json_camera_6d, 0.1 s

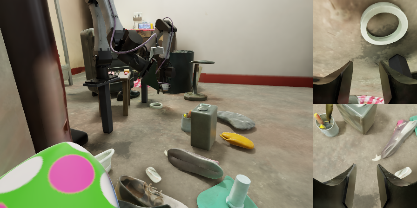R 2 -80 726, 84 49 24, 7 34 -94, 35. L 39 -88 1352, -1 94 35, -96 8 -25, 43. Camera 490, 0 -94 -34
{"right": {"position": [0.002, -0.080, 0.726], "rotation": [0.546, -0.799, -0.254, 0.067, 0.344, -0.937], "gripper": 0.035}, "left": {"position": [0.039, -0.088, 1.352], "rotation": [0.267, 0.335, -0.903, -0.964, 0.084, -0.254], "gripper": 0.043}}

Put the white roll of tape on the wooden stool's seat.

{"right": {"position": [0.002, -0.080, 0.726], "rotation": [0.547, -0.798, -0.254, 0.065, 0.343, -0.937], "gripper": 0.035}, "left": {"position": [0.040, -0.063, 1.359], "rotation": [0.268, 0.332, -0.904, -0.964, 0.087, -0.253], "gripper": 0.044}}
